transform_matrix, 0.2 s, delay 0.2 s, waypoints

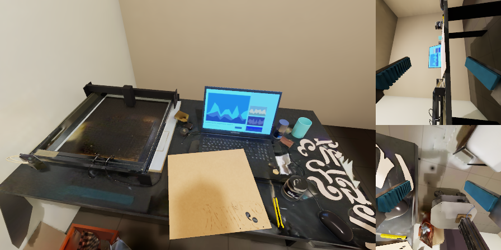R 260 -624 63, 1 1 -100, -100 -9 -1, 92. L 218 89 12, 72 -68 10, 12 -2 -99, 92. Base. Camera 152 4 687, 75 1 -66, 1 -100 1
right matrix: 0.089 -0.996 0.009 0.260 -0.996 -0.089 0.006 -0.624 -0.006 -0.009 -1.000 0.063; gripper: 0.092
left matrix: -0.680 0.116 0.724 0.218 -0.731 -0.023 -0.682 0.089 -0.062 -0.993 0.100 0.012; gripper: 0.092
base: 0.000 0.000 0.000

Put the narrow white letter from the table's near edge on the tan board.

right matrix: 0.090 -0.996 0.012 0.260 -0.996 -0.090 0.006 -0.625 -0.005 -0.012 -1.000 0.063
left matrix: -0.679 0.116 0.725 0.218 -0.731 -0.024 -0.682 0.090 -0.062 -0.993 0.101 0.011
base: 0.020 -0.002 0.006
